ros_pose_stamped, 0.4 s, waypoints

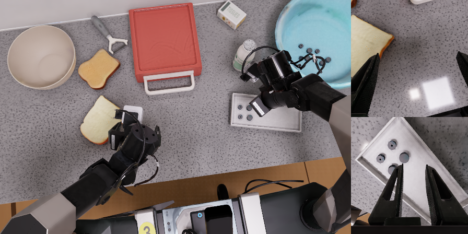R 322 -210 97, 22 14 -97, 54 -84 0, 24. L 280 126 144, 62 -16 -77, -25 -97 0, 94. Camera 109 54 987, 22 -3 -98, -15 -99 0
right_pose: {position: {x: 0.3223, y: -0.2099, z: 0.0973}, orientation: {x: -0.951, y: -0.281, z: -0.125, w: 0.037}}
right_gripper: {position: 0.0243}
left_pose: {position: {x: 0.2803, y: 0.1260, z: 0.1439}, orientation: {x: 0.932, y: -0.120, z: 0.340, w: 0.044}}
left_gripper: {position: 0.0943}

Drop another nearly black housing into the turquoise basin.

right_pose: {position: {x: 0.3134, y: -0.1994, z: 0.0717}, orientation: {x: -0.950, y: -0.285, z: -0.123, w: 0.039}}
right_gripper: {position: 0.0256}
left_pose: {position: {x: 0.2802, y: 0.1260, z: 0.1437}, orientation: {x: 0.932, y: -0.120, z: 0.340, w: 0.044}}
left_gripper: {position: 0.0950}
